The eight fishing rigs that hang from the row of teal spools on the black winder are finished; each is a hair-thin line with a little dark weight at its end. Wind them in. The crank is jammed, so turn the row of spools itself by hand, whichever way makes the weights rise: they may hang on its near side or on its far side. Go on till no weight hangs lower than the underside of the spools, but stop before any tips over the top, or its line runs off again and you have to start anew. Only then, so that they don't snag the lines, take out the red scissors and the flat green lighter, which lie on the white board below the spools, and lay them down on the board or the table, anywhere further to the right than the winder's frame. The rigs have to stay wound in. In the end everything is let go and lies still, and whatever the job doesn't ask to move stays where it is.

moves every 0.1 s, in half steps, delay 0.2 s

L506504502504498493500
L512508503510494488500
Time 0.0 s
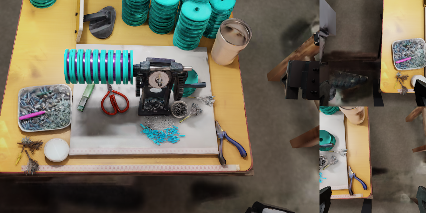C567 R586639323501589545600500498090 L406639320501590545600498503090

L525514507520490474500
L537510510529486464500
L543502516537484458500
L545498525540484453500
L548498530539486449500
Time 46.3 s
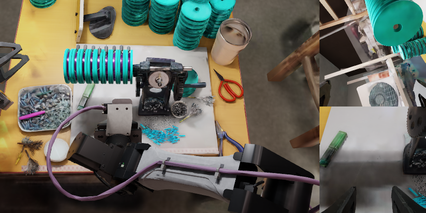C567 R493691317496563577600502504037 L446652339591501542485594530089

R463498514517518492500
R470502517515518490500
R476504520516516488500
R464506523515516490500
R480506513512512489500
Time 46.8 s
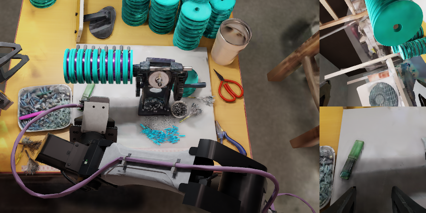C567 R479692321502558581600503495037 L446652339591501542485594530089

R488504511510510488500
R495504511510510488500
R494506513510508488500
R497508510508508488500
R502504509508506488500
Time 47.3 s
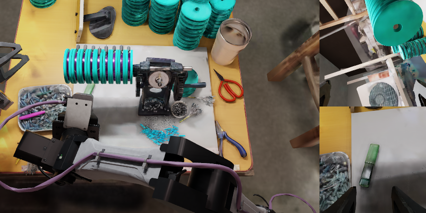C567 R471695324505555583599505491037 L446652339591501542485594530089

R504500507508506488500
R504502507508506488500
R504504509508506488500
R502506509508506488500
R509502507506504487500
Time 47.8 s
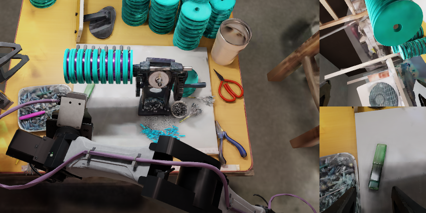C567 R468696325507555583599505489037 L446652339591501542485594530089

R513498504506504487500
R518496503506504487500
R516496502508504488500
R515494504507504490500
R515494504507504490500
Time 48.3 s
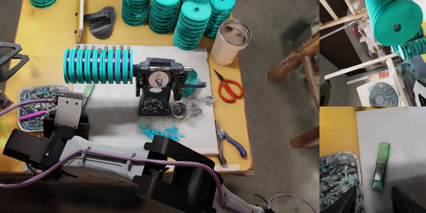C567 R467697326508555583599504489037 L446652339591501542485594530089

R513496504507504490500
R513496504507504490500
R513496504505504489500
R516496502505504489500
R516496502505504489500
R516498502505504489500
R516498502506502487500
R517502507505502489500
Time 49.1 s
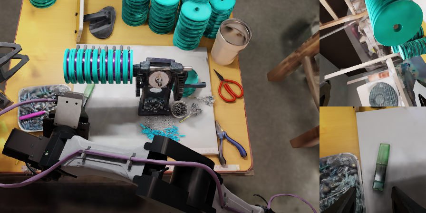C567 R467697326508555583599504488037 L446652339591501542485594530089

R518508511505502489500
R524520519506504487500
R528530525506502487500
R529532521504502485500
R529534523504502485500
R523528521504502487500
R522528519504502487500
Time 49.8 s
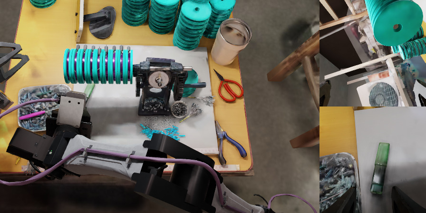C567 R468700328508554584599504488037 L446652339591501542485594530089

R523524515504502487500
R523524513504502487500
R522524510504502487500
R522528510502502486500
R523526508502502486500
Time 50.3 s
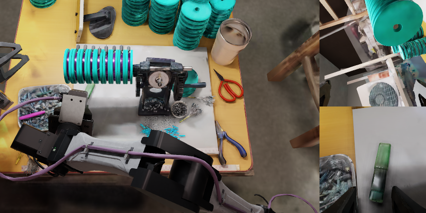C567 R468703330507553584599505488037 L446652339591501542485594530089

R524524509502502486500
R523522508502502486500
R523520508502502486500
R523520507502502486500
R522516504502502486500
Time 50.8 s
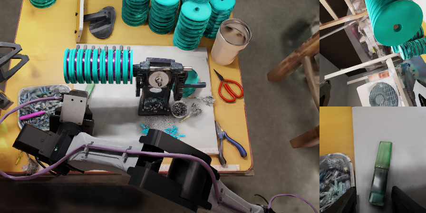C567 R468705331507553585599505489037 L446652339591501542485594530089

R524518505502502486500
R524518505500502485500
R524516503500502485500
R524518503500502485500
R524518503500502485500
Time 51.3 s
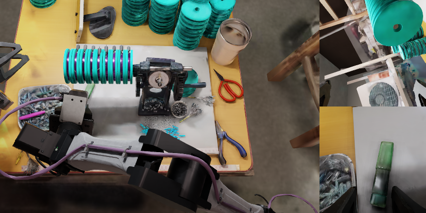C567 R468705331507553585599505489037 L446652339591501542485594530089

R524518503500504485500
R526518503500504485500
R524518503500502485500
R524518503500502484500
R524516503500502485500
R524516503500504485500
R524518503500504485500
R526518503500502485500
R524516503500502484500
R526518503500502484500
R524516503500502485500
R526518503500502484500
R526516503500504484500
R526518503500504485500
R526516503500504485500
R526516503500502484500
R526518503500502484500
R526518503500502484500
R526516503500504485500
R526518503500504485500
R526516503500504485500
R526516503500502484500
R524516503500502484500
R526516503500504485500
R526518503500504485500
R526518503500504485500
R526516503500502484500
R526510503500502484495
R526502503500504484495
R526502503500504485490
R524502503500504485490
R522502504502502486490
R520500504501502488490
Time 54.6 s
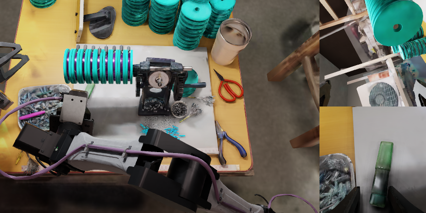C567 R468705331508553585599504489024 L446652339591501542485594530089

R519500505501502488490
R519500505501504488491
R520500504501504488492
R519500505501504490495
R517500505501502490495
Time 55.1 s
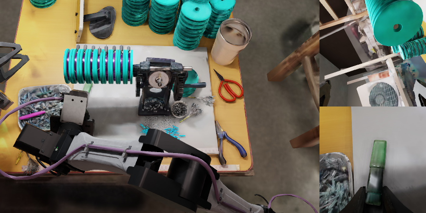C567 R468705331508553584599503489016 L446652339591501542485594530089

R517500505503502490505
R519500505501502490500
R519500505501504490500
R519500505501504490500
R520500504501502488500
R519500505501502488500
R519494499501502488500
R519488493501504490500
R521470479501502490500
R521450469501502490500
R537430450499498489500
R549410437498494493500
